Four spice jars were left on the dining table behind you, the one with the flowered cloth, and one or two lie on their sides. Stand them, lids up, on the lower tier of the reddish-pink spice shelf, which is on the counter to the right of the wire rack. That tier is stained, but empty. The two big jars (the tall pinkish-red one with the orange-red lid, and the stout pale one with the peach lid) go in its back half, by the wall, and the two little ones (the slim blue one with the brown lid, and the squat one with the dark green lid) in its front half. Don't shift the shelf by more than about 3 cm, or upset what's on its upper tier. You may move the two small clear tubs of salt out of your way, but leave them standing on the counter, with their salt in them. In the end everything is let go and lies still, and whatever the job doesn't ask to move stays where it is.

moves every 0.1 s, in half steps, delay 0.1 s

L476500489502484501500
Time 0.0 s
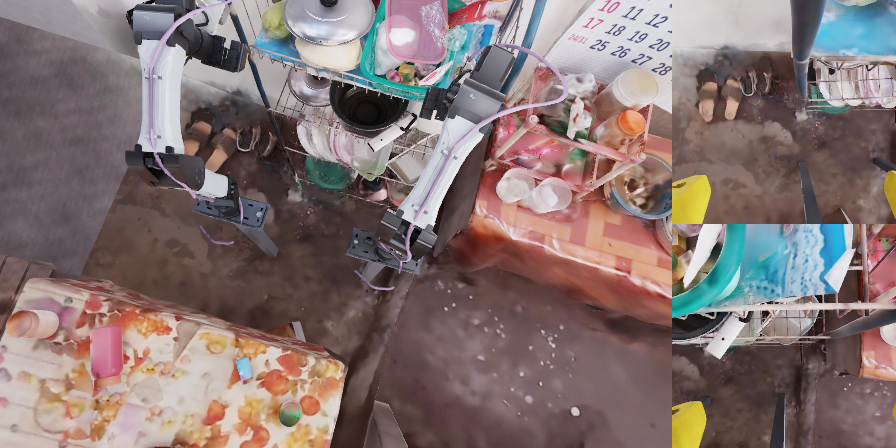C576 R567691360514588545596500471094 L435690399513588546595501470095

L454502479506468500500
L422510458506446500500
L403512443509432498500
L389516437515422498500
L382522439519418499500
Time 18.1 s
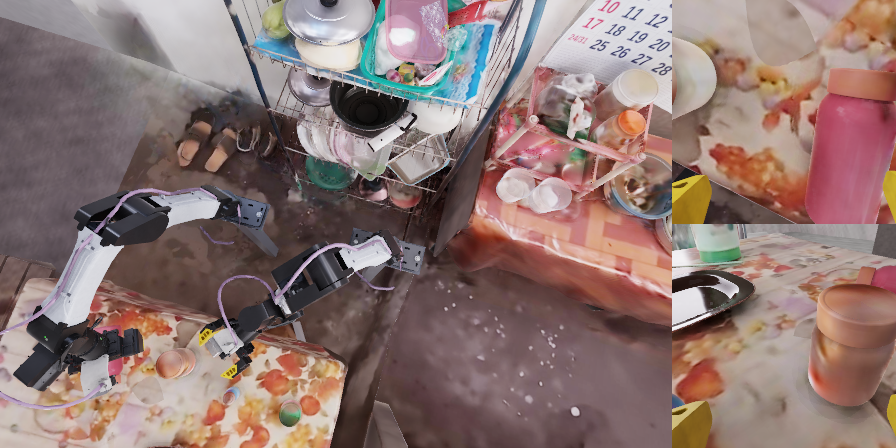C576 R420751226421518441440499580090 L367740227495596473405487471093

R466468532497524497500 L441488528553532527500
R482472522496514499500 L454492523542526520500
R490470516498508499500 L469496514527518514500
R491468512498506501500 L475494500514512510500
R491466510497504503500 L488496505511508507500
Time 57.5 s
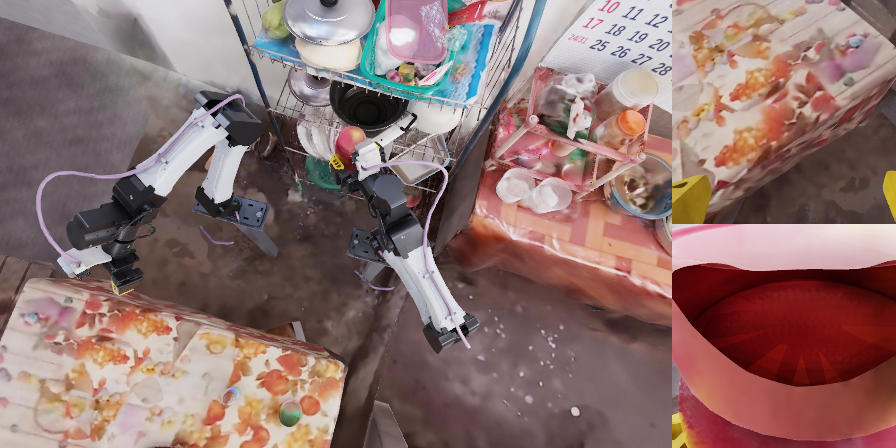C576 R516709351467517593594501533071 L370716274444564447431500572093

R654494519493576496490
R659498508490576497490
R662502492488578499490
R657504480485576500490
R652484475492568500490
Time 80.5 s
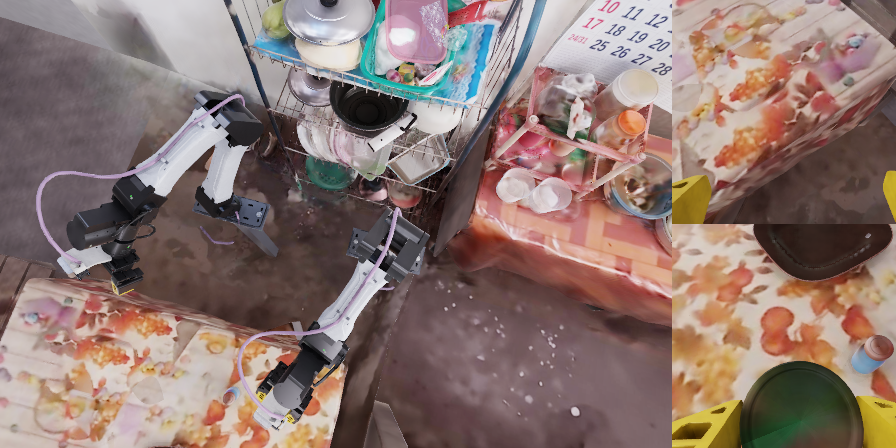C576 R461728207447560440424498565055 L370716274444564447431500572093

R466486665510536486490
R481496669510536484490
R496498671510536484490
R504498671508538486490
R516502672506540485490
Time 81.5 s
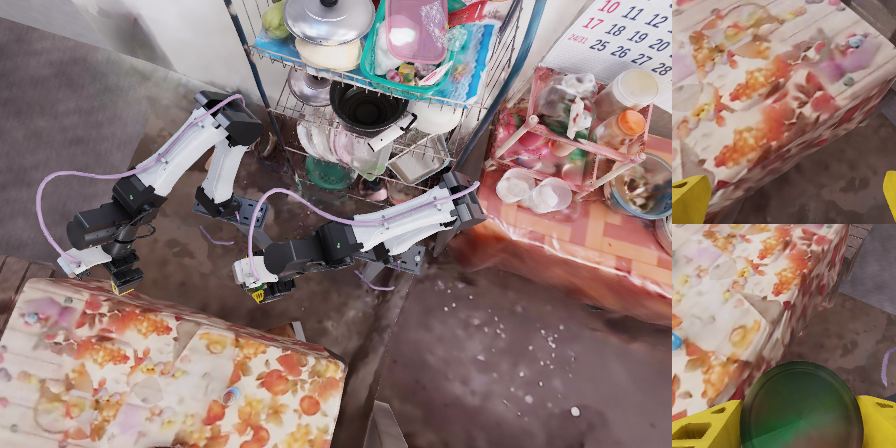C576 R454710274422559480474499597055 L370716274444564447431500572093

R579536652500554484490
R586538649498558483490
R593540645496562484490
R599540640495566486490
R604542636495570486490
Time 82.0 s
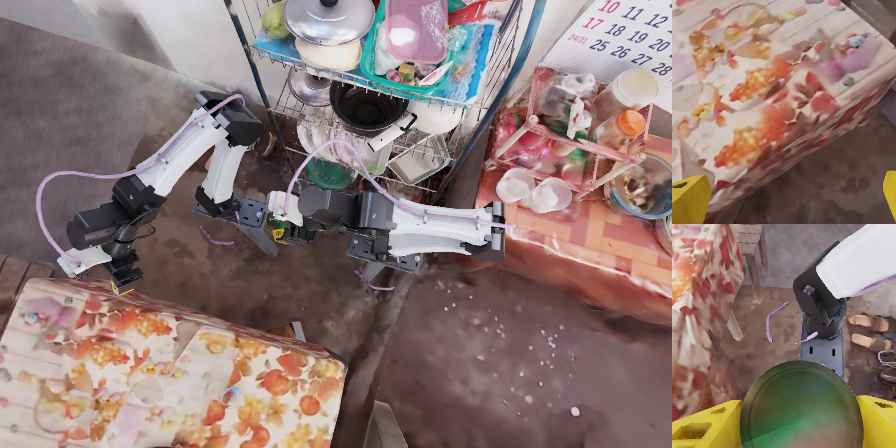C576 R469709308420557516519500598055 L370716274444564447431500572093

R606540630493572488490
R613536626492576490490
R617534620492578492490
R629536605492578492490
R637534593491578494490
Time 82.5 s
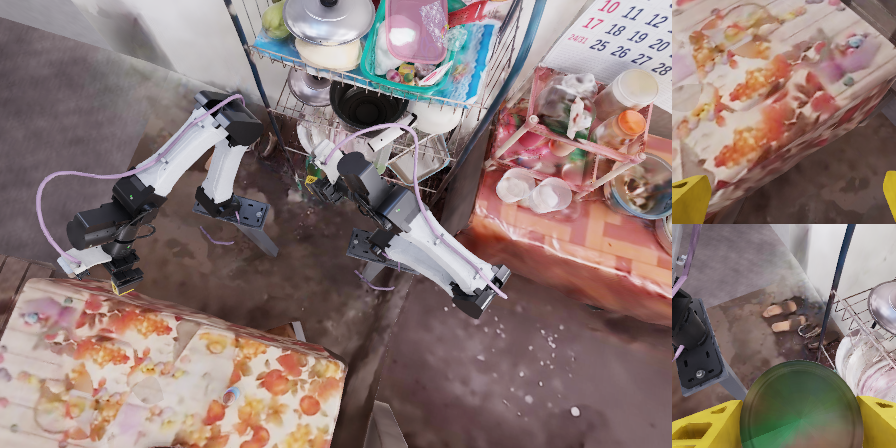C576 R496709340444555562575500567055 L370716274444564447431500572093

R646532574491578495490
R652530559490578497490
R657528538492578498490
R659528524492578500490
R661524504494578500490
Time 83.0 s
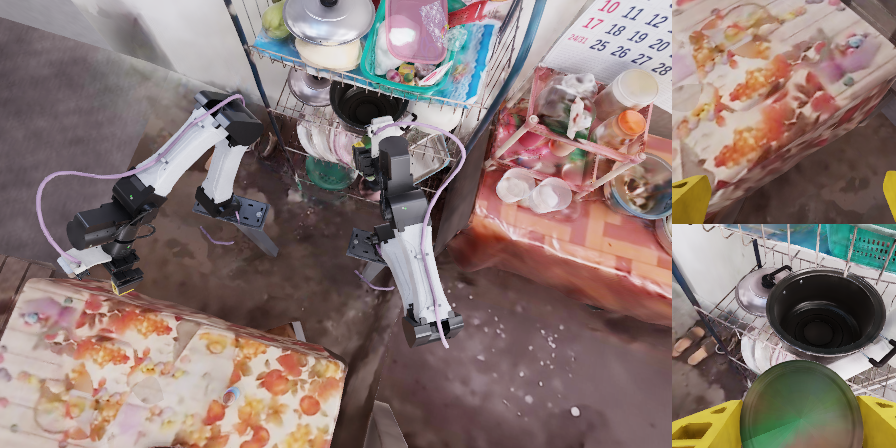C576 R526709353486554583599501517055 L370716274444564447431500572093

R660520491496576501490
R662518482496574501490
R665516480494572500490
R670502486496564499490
R672488490499554496490
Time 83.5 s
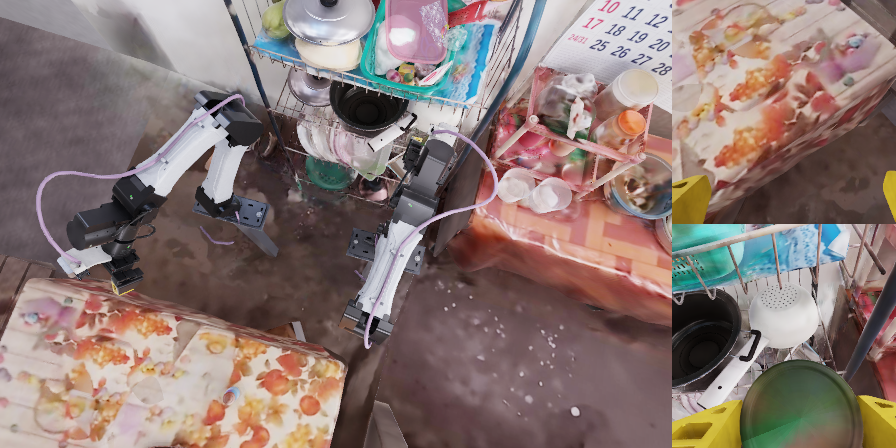C576 R566710349539556573588501452055 L370716274444564447431500572093

R677478498502538492490
R679468505506526487490
R679478513504510485490
R678494517502502486490
R673512520502492486490
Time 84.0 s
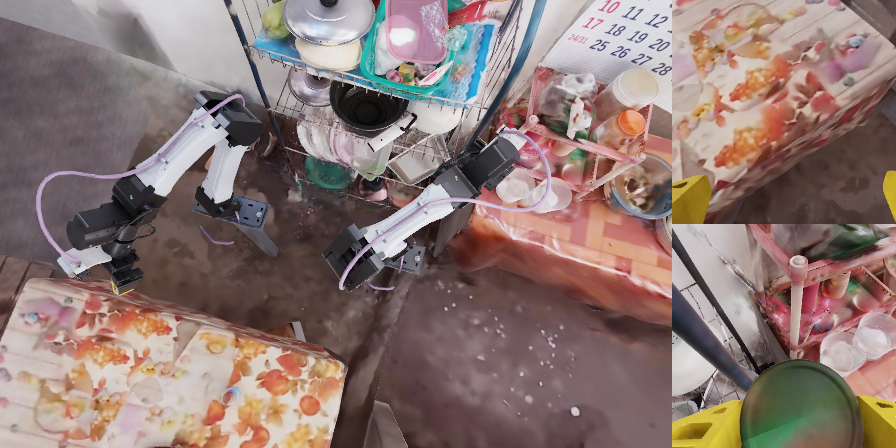C576 R600712345557559557570501429055 L370716274444564447431500572093

R671524519502486484490
R665540519505478483490
R658558520505474483490
R641580521505470483490
R631596523507468483490
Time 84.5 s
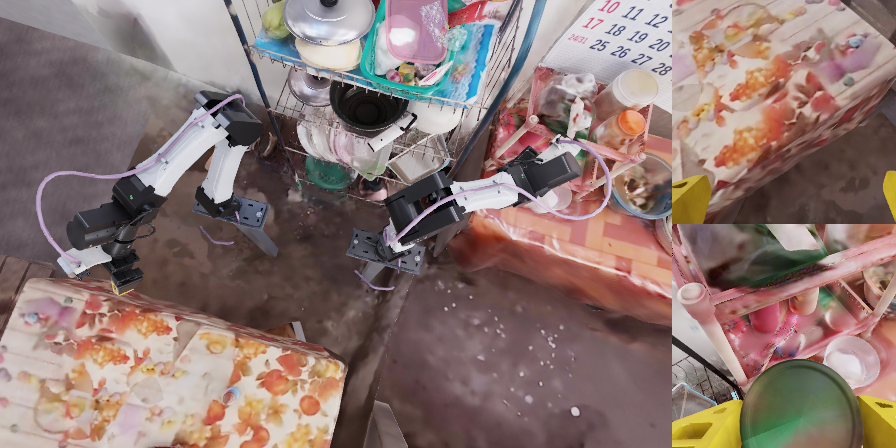C576 R634725345556559557572500430055 L370716274444564447431500572093

R615614519507466483490
R605626512506466485490
R584634504507470488490
R566638499507472489490
R546612506506476493490
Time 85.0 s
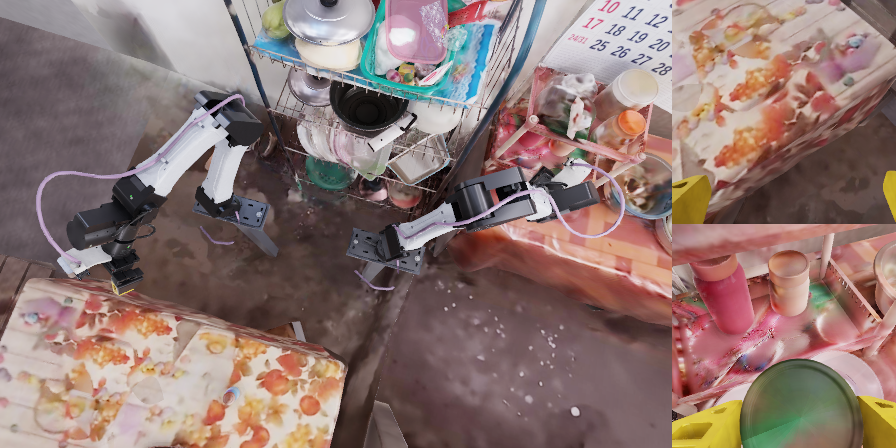C576 R656752344550557565580499440055 L370716274444564447431500572093

R534588513505480495490
R525550523505482495490
R523530529505484497490
R508524523504488499490
R495526517501490502490
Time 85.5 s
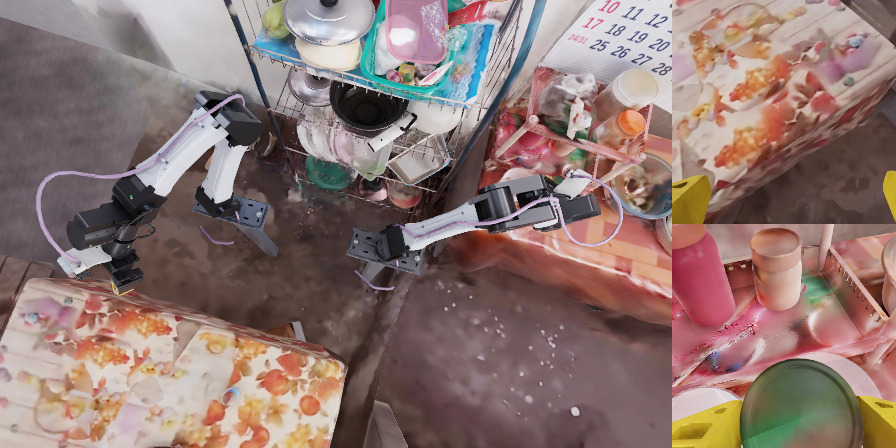C576 R665763344548554569583497445055 L370716274444564447431500572093

R482534514500490506490
R480536513500490508490
R480536513502492509490
R480536513502492509490
R483534510500492508490
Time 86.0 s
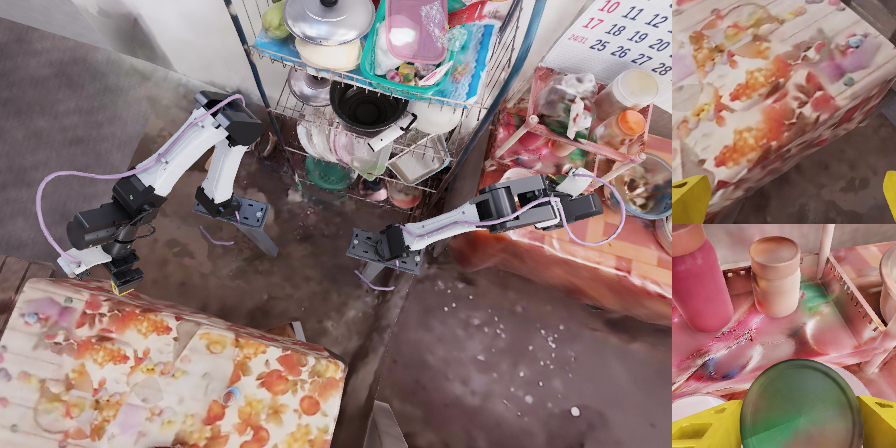C576 R665764345547553571584497446055 L370716274444564447431500572093

R488524507500494506490
R493510502
hold
hold
hold
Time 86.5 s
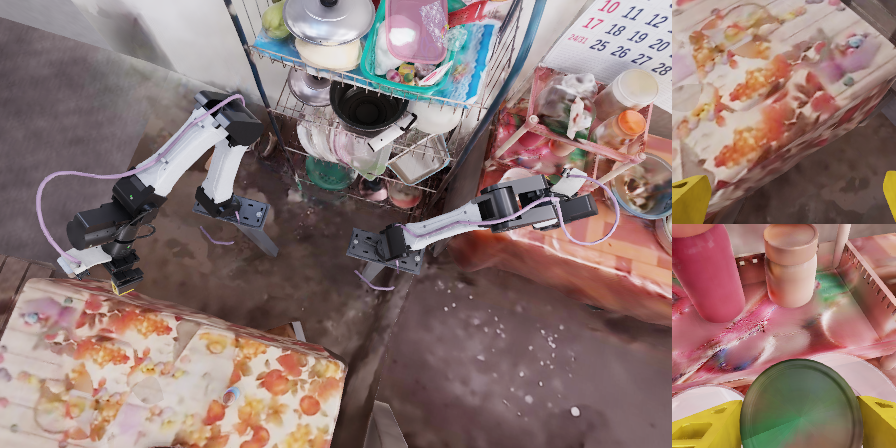C576 R663767347543554572586499449055 L370716274444564447431500572093

hold
hold
R513488522510494492490
R524474548523488485490
R532474565527484483490
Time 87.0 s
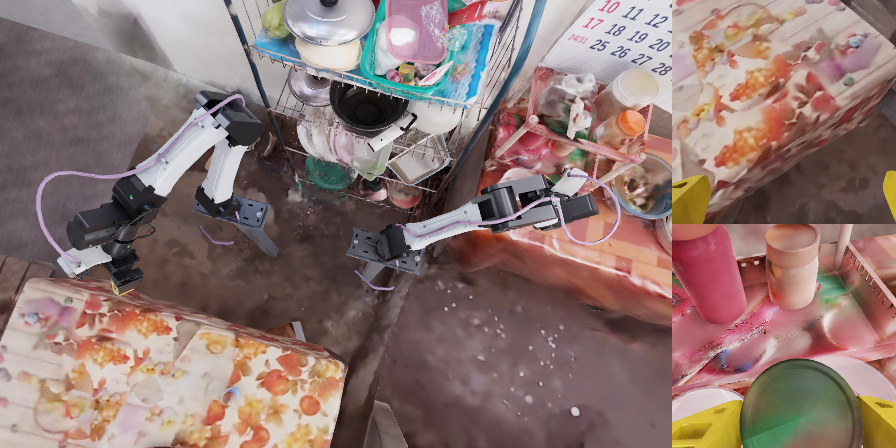C576 R664766348543552574587499450055 L370716274444564447431500572094

R531478570529482483490
R528488566529484485490
R530496560526486486490
R528516549521488491490
R527530545516490494490
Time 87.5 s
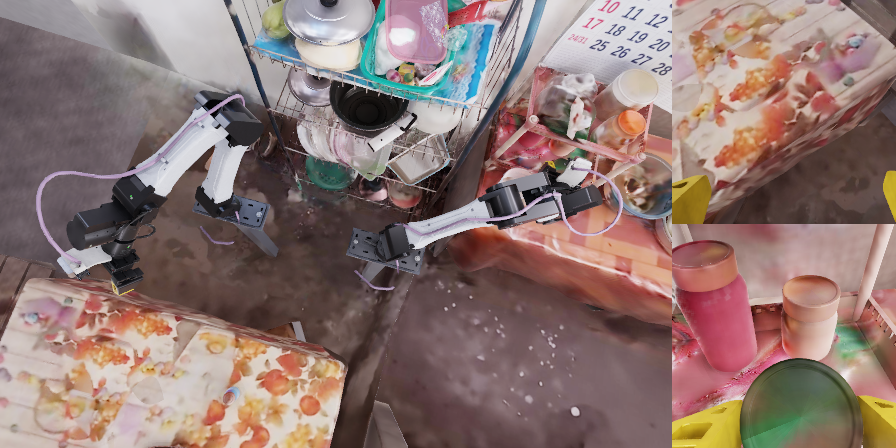C576 R670766360538537585591499460055 L370716274444564447431500572094

R519550536505492503490
R513564528495494509490
R511564522486498513490
R510562515482500514490
R508556508478500513490
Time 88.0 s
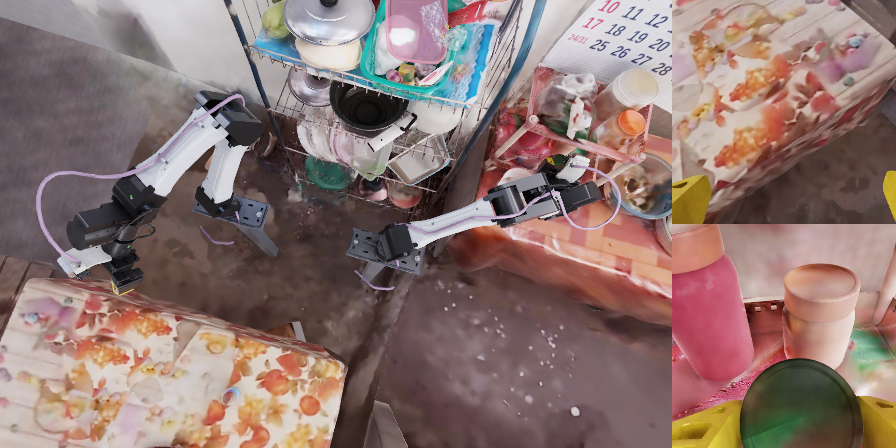C576 R675776367532537587594501465055 L370716274444564447431500572094

R507552504476502512490
R504546499474502512490
R502544499474504512490
R501540498474502512490
R499540498474502514490
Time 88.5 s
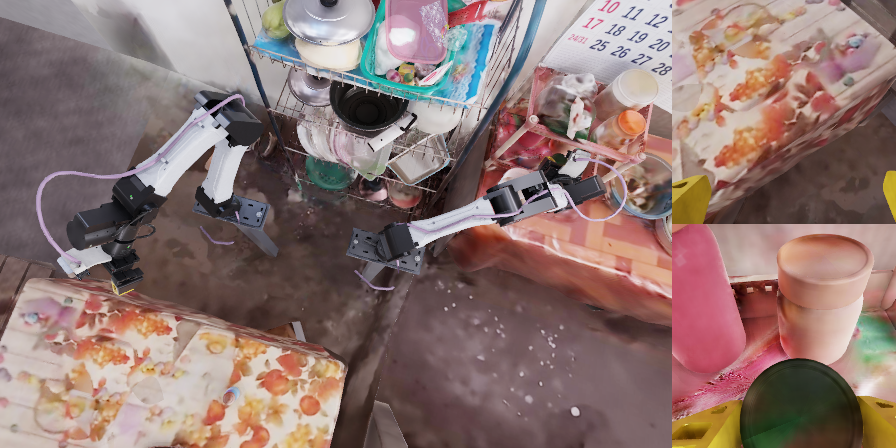C576 R677779369529547584594501467055 L370716274444564447431500572093

R499538496474502512490
R500538494474502512490
R500534494477504510490
R499532496481504507490
R495530495483504508490
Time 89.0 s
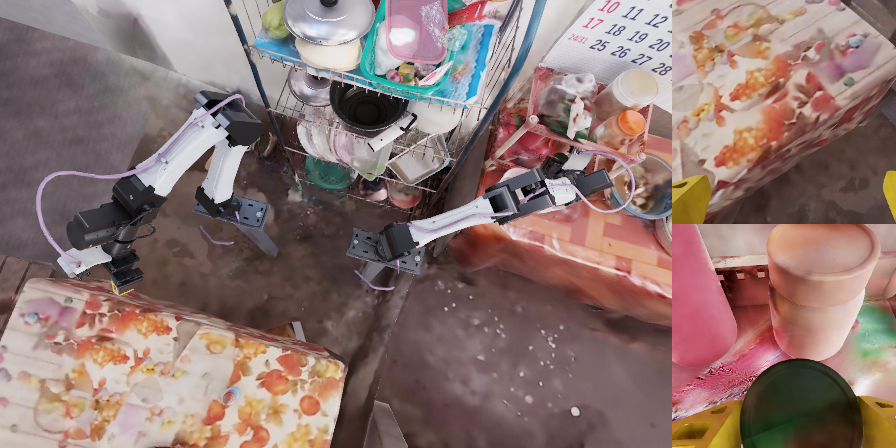C576 R679781370527556578594501467055 L370716274444564447431500572093

R497530495486502507490
R498528493486502507490
R498528493486502505490
R496528493486504507490
R496526493486504505490
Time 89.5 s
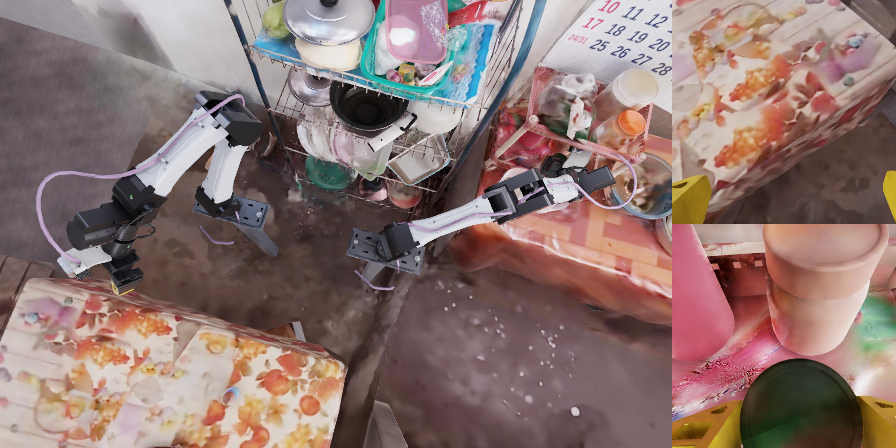C576 R679782370525561575595501467055 L370716274444564447431500572093

R497526495486502505490
R497526495488502505490
R502524494489502503490
R500522494489502503490
R503520497491502502490
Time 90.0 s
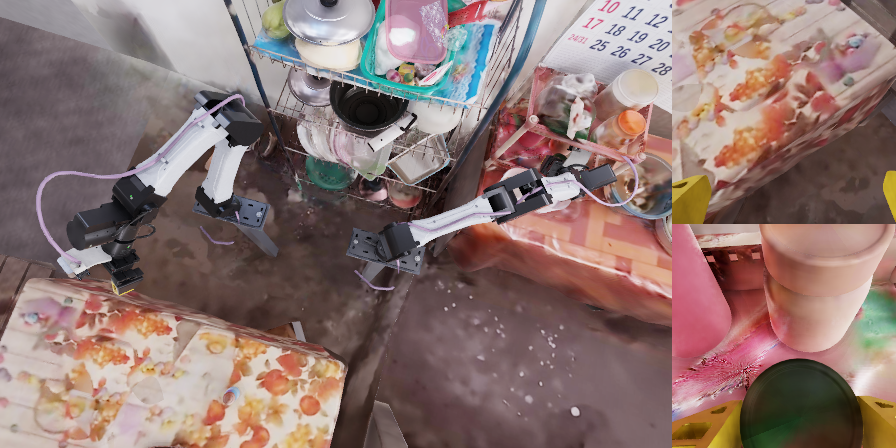C576 R680783370525564573595500468055 L370716274444564447431500572093

R506518500494502500490
R504518499494502500490
R501520496494502500490
R497520495493502502490
R497520495493502502490
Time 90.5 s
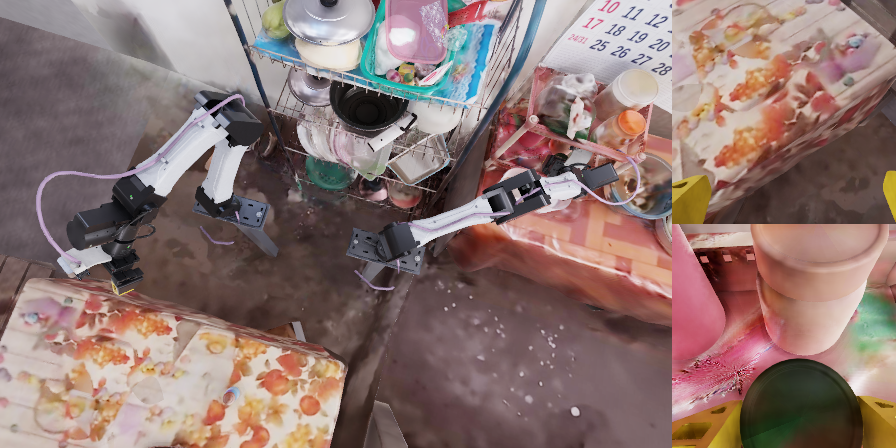C576 R681783371525564572595499468055 L370716274444564447431500572093

R497518495493504502490
R499518496496504501490
R497518495
R497516497
R497514497
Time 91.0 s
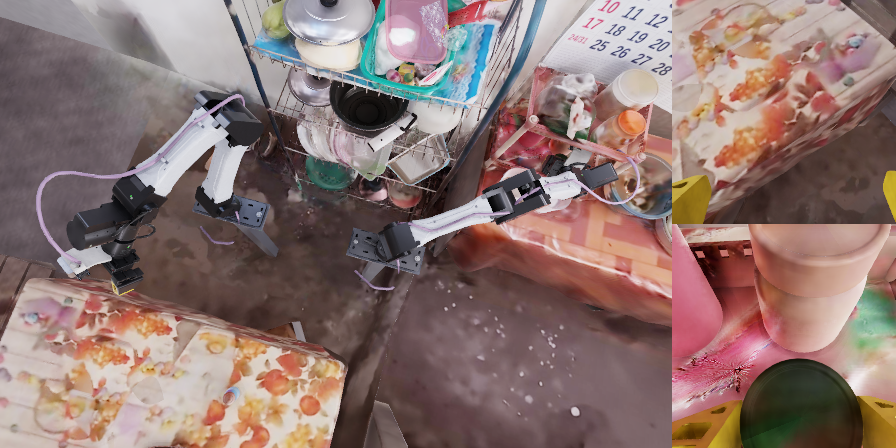C576 R681784370525566571595499467055 L370716274444564447431500572094

R498508499
hold
hold
hold
hold
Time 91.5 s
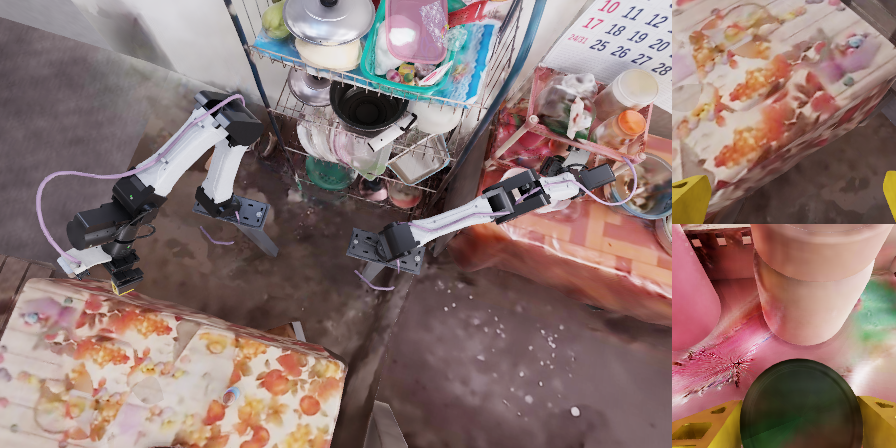C576 R681785370526566570594498467055 L370716274444564447431500572094

hold
hold
R500498500499500502524
R500498500499500502524
R500498500500500500522
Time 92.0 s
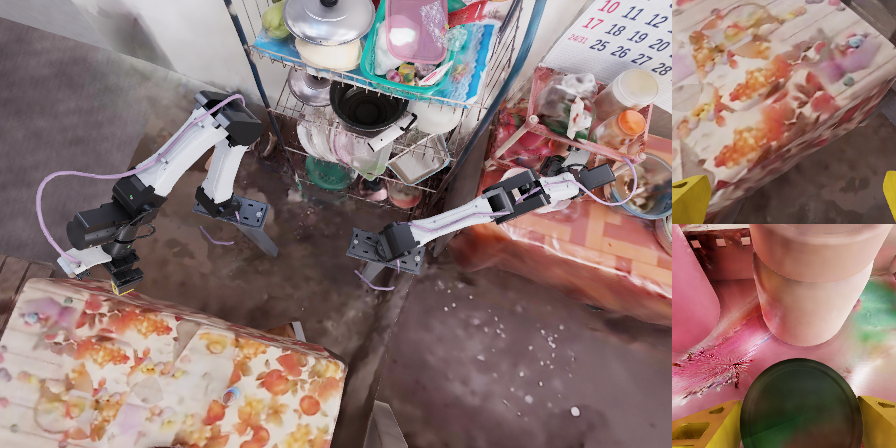C576 R681785370526566570594498467076 L370716274444564447431500572094

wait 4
R510476494501500496500
R519452491503502490500
R521444485503504488500
R520438479505506489500
R517432476507506488500
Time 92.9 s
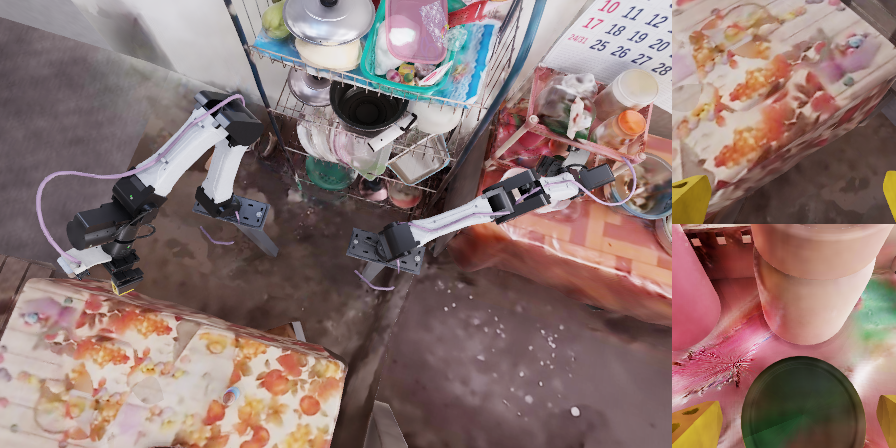C576 R680786370525566570594499467078 L370716274444564447431500572094

R524420473510506484500
R527416470513506481500
R527416470516506479500
R517416461516510479500
R510414455514512479500
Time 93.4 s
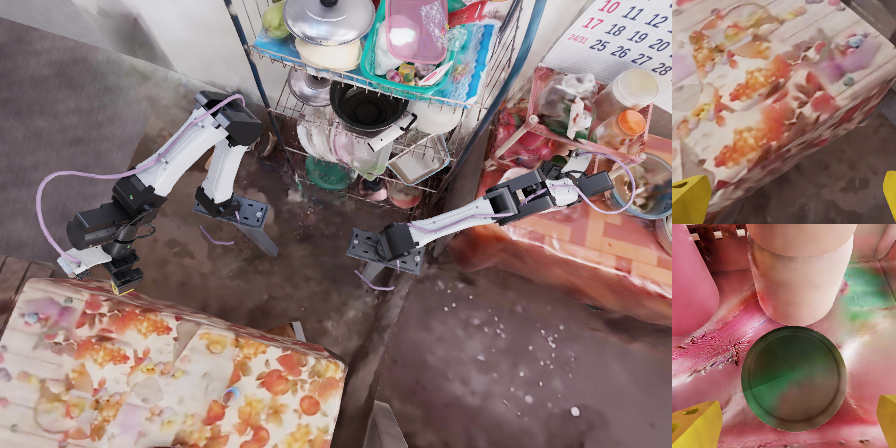C576 R679784363530564571592499462078 L370716274444564447431500572094

R499406448509520482500
R498396448507528481500
R478396459503530482500
R467402470500532485500
R450406470496532491500
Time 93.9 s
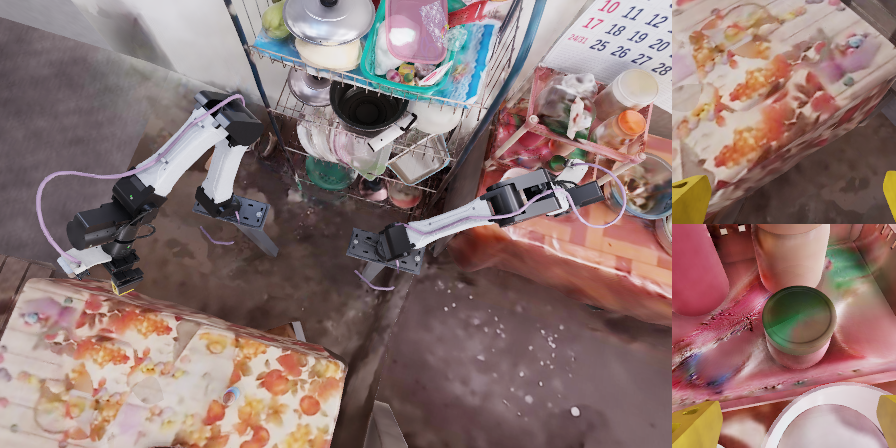C576 R670778354537564567587501451078 L370716274444564447431500572094

R435408472495532497500
R426390476493530502500
R424374475492528506500
R428350476493528504500
R420342474493526504500
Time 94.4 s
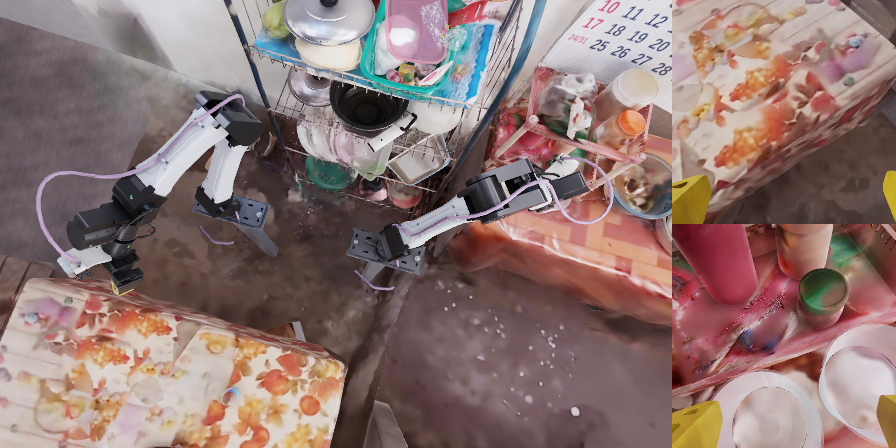C576 R652759351545569557577502436078 L370716274444564447431500572094

R407350469493526504496
R394364463492526506500
R377386457494526509500
R365400453494524509500
R355416455494520507500
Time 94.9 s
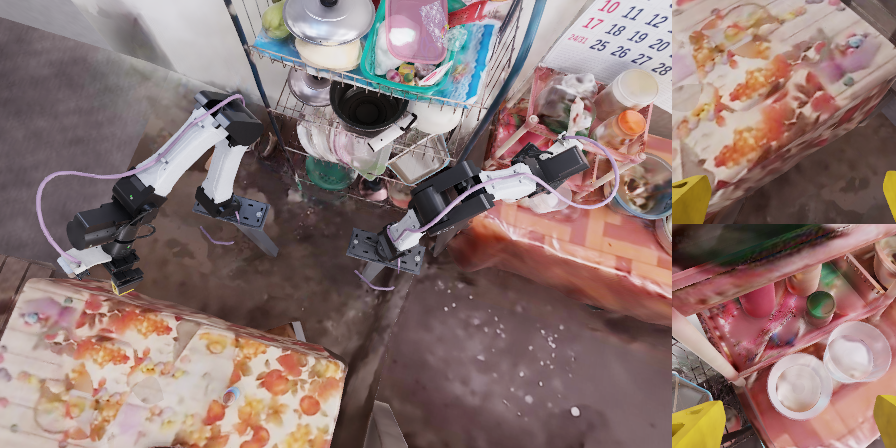C576 R635731348551569551570501428075 L370716274444564447431500572094

R347428459494516507500
R340444463495510505494
R338458465495506503494
R332478469497498503494
R333488474498492501500
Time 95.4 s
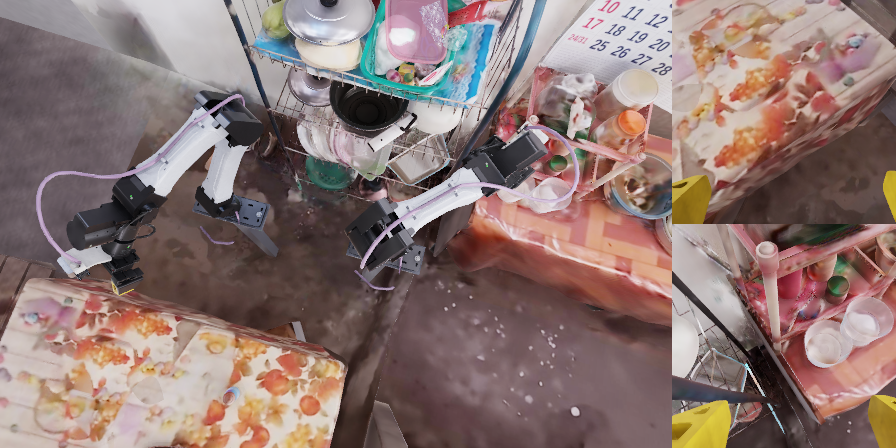C576 R603714345553568551569500427069 L370716274444564447431500572094

R336500485498478499500
R340506494501468498500
R343512507502454499500
R346512519503444497500
R350504528505434495500
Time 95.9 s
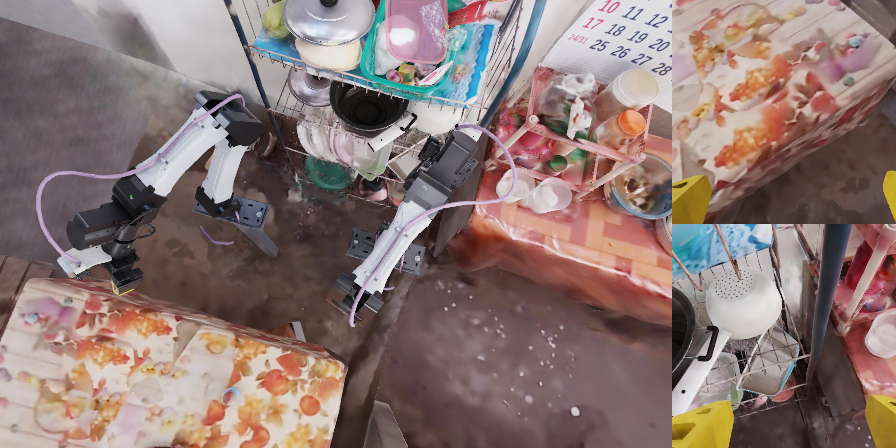C576 R563710348534563570590501456067 L370716274444564447431500572094

R352500535507430496500
R353496525509428496500
R351492516513428497500
R352488497515428498500
R351486485516426500500
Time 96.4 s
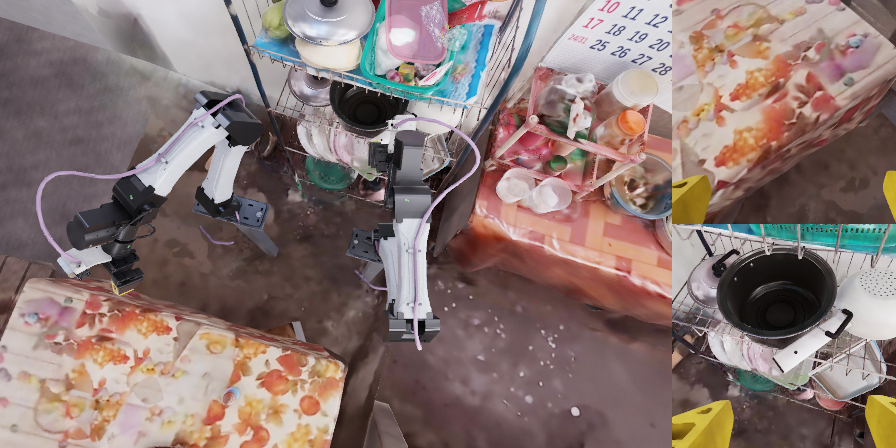C576 R531711353493562578600502508067 L370716274444564447431500572094

R354484465516426500500
R355484453516426502500
R358488435514426504500
R365494424511426505500
R373496410509428505500
